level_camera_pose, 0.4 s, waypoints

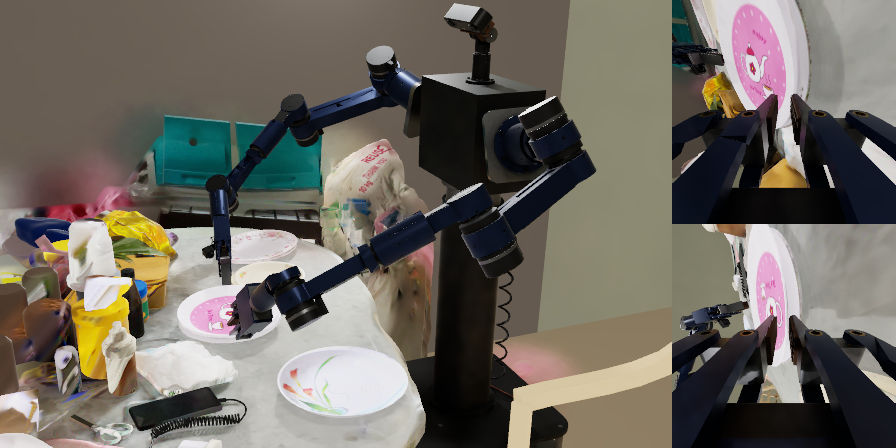R -269 790 1749, 17 50 -85, -9 87 49, 12. L -219 786 1504, -38 65 66, 20 76 -62, 13. Camera 851, 0 34 94, 100 0 0
R433698687517550415491587549012 L445697626462565566520576438013

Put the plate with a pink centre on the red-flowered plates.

R432695691517550415493587549013 L447693623462565566520575437013
